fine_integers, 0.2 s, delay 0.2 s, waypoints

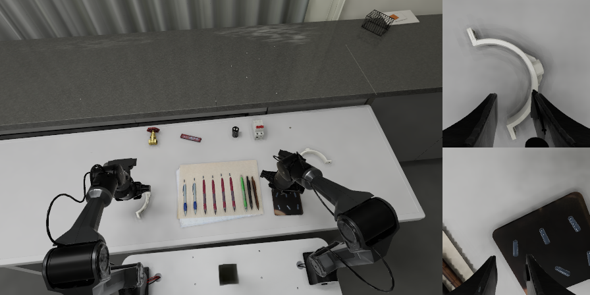R 246 -198 52, 4 1 -100, -49 -87 -3, 20. L 261 295 87, 27 1 -96, 2 -100 0, 29. Camera -109 9 942, 52 -2 -85, -8 -100 -2
24557,-19825,5242,-30181,7903,-627,2041,26110,29451,8734,-31091,-310,-4243,2901

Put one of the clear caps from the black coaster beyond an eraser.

24084,-19881,4037,-30472,7821,76,2042,26130,29486,8738,-31183,-338,-4043,3036
